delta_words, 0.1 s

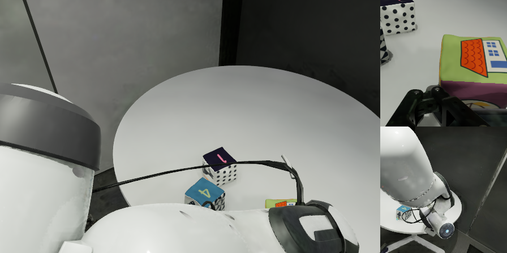R 222 656 406, 18 50 85, 98 -19 -10, 71. Camera 747, 0 65 76, 100 0 0

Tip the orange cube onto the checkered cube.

R left 24 up 36 away 15 tipnear 6 ccw 11 tipright 7 close 40
